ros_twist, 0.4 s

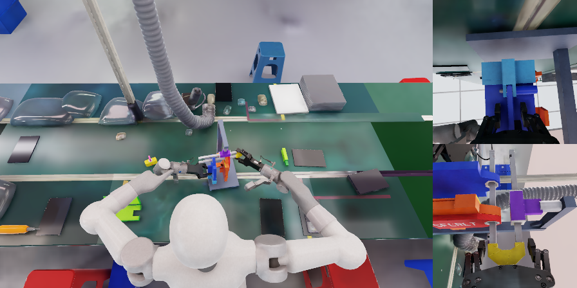R 475 -163 268, 59 81 1, -1 0 100, 67. L 457 -11 134, 13 -86 -50, 99 15 1, 31. Camera -97 -16 1244, 55 -3 -84, -4 -100 2

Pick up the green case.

right_twist: {linear: {x: 0.001, y: 0.000, z: 0.000}, angular: {x: 0.00, y: 0.00, z: 0.00}}
right_gripper: {position: 0.070}
left_twist: {linear: {x: -0.011, y: 0.067, z: 0.039}, angular: {x: 0.00, y: 0.00, z: 0.00}}
left_gripper: {position: 0.032}
